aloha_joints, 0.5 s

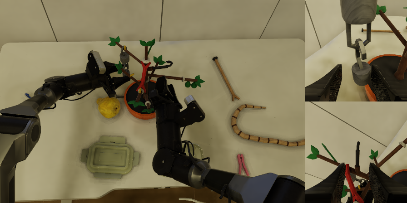R joints 53 107 -59 63 -60 16, 411 -47 231, 100 4 -7, -4 -51 -86, 35. L joints -6 139 -96 79 -56 -49, 546 78 93, 44 -86 -24, -89 -45 -5, 42. Camera -2 0 855, 50 -2 -86, 1 -100 3
[-0.104, 2.435, -1.682, 1.383, -0.985, -0.853, 0.42, 0.921, 1.872, -1.027, 1.104, -1.043, 0.277, 0.35]

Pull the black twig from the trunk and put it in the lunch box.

[-0.002, 2.318, -1.510, 1.425, -1.064, -0.803, 0.42, 0.888, 1.903, -1.064, 1.065, -1.012, 0.289, 0.34]
